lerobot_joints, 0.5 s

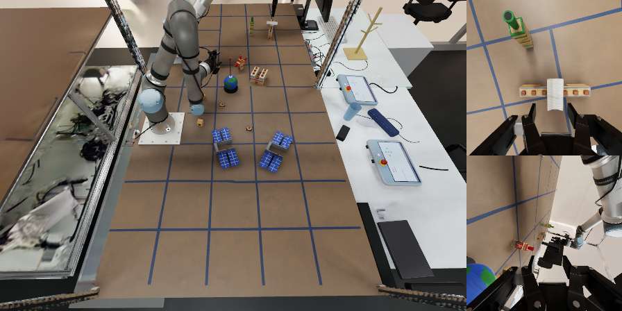R joints 103 -55 147 -255 -41 -119, 342 49 191, 43 88 -20, -14 29 95, 55. L joints -59 -139 -50 -80 90 -138, 763 672 149, 0 0 -100, 20 98 0, 60. Camera 434 -1131 991, -1 49 -87, 100 -1 -1
{"right_j1.pos": 103.0, "right_j2.pos": -54.8, "right_j3.pos": 147.4, "right_j4.pos": -254.8, "right_j5.pos": -40.5, "right_j6.pos": -119.1, "right_grip.pos": 63, "left_j1.pos": -59.0, "left_j2.pos": -138.7, "left_j3.pos": -50.0, "left_j4.pos": -80.3, "left_j5.pos": 89.8, "left_j6.pos": -137.6, "left_grip.pos": 68}

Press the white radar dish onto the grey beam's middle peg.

{"right_j1.pos": 103.0, "right_j2.pos": -54.8, "right_j3.pos": 147.4, "right_j4.pos": -254.8, "right_j5.pos": -40.5, "right_j6.pos": -119.1, "right_grip.pos": 63, "left_j1.pos": -58.3, "left_j2.pos": -141.1, "left_j3.pos": -50.2, "left_j4.pos": -77.7, "left_j5.pos": 89.8, "left_j6.pos": -136.9, "left_grip.pos": 68}
